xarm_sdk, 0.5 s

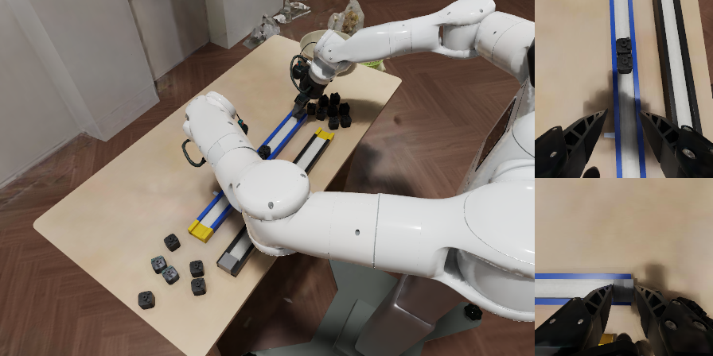R 571 -284 40, 37 3 -93, 7 -100 0, 33. L 547 66 71, 2 -29 -96, -100 -2 -1, 50. Camera 117 498 799, 37 -50 -78, -80 -60 0
right.set_servo_cartesian([570.8, -283.9, 39.6, 179.9, -21.8, 4.2])
right.set_gripper_position(329)
left.set_servo_cartesian([546.9, 66.1, 70.6, -179.1, -16.6, -89.0])
left.set_gripper_position(501)

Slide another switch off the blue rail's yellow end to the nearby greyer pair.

right.set_servo_cartesian([570.9, -283.7, 39.8, 179.9, -21.7, 4.2])
right.set_gripper_position(187)
left.set_servo_cartesian([544.4, 25.0, 70.2, -179.7, -22.4, -86.7])
left.set_gripper_position(509)
